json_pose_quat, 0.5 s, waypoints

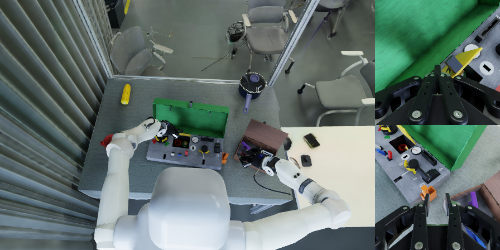R 405 -284 182, 52 50 -69, 68 -73 -2, 30. L 554 57 120, 37 -44 -82, -77 -64 0, 0. Camera -22 -19 1273, 47 2 -88, 5 -100 1
{"right": {"position": [0.405, -0.284, 0.182], "rotation": [0.151, -0.857, -0.335, -0.360], "gripper": 0.030}, "left": {"position": [0.554, 0.057, 0.120], "rotation": [0.128, 0.863, -0.405, 0.274], "gripper": 0.000}}

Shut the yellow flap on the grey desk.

{"right": {"position": [0.428, -0.324, 0.224], "rotation": [0.131, -0.867, -0.362, -0.317]}, "left": {"position": [0.503, 0.065, 0.094], "rotation": [0.126, 0.862, -0.407, 0.274]}}
